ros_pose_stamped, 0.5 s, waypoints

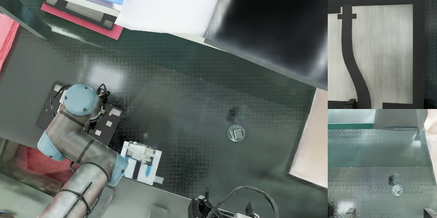R 379 -198 427, 48 2 -88, 2 -100 -1, 88. L 434 188 5, -10 1 -100, 99 -5 -10, 88. Camera 481 -28 1129, 4 2 -100, 34 -94 0
right_pose: {position: {x: 0.3793, y: -0.1979, z: 0.4272}, orientation: {x: -0.968, y: -0.009, z: -0.250, w: 0.008}}
right_gripper: {position: 0.0876}
left_pose: {position: {x: 0.4345, y: 0.1878, z: 0.0053}, orientation: {x: -0.725, y: -0.686, z: 0.033, w: 0.037}}
left_gripper: {position: 0.0876}

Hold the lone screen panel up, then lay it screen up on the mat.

left_pose: {position: {x: 0.3963, y: 0.1923, z: 0.0060}, orientation: {x: -0.769, y: -0.638, z: 0.031, w: 0.038}}
